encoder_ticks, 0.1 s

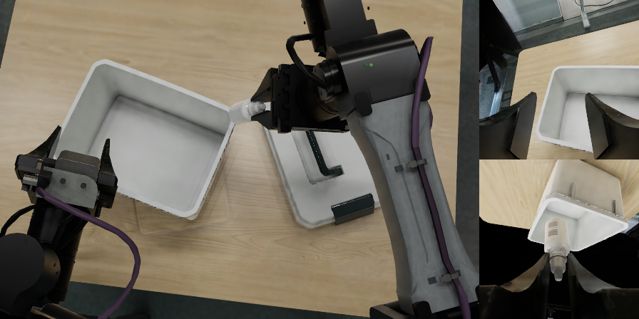R joints 22 107 114 -85 -15 106, 335 -15 237, 9 31 -95, -99 -10 -13, 20. L joints -17 26 30 -9 -14 13, 260 204 255, 99 -4 -9, -7 -96 -26, 57. Camera 99 -13 949, 23 3 -97, 12 -99 0
2295,3262,3341,1082,1881,3255,20,1858,2349,2389,1947,1889,2201,57

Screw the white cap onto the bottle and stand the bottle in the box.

2324,3264,3314,1141,1911,3209,0,2077,2335,2472,1841,2171,2165,56
